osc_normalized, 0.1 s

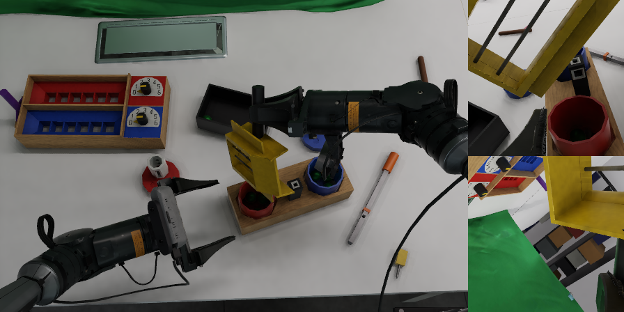R 309 -13 265, 21 94 -28, -70 34 62, 17. L 193 58 154, 33 -89 -30, -92 -25 -29, 85. Camera -13 15 858, 39 2 -92, -4 -100 -4

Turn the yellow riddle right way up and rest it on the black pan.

[0.000, 0.000, 0.000, 0.000, 0.000, 0.000, 0.94, 0.068, -0.046, -0.084, -0.016, 0.107, 0.014, -0.73]
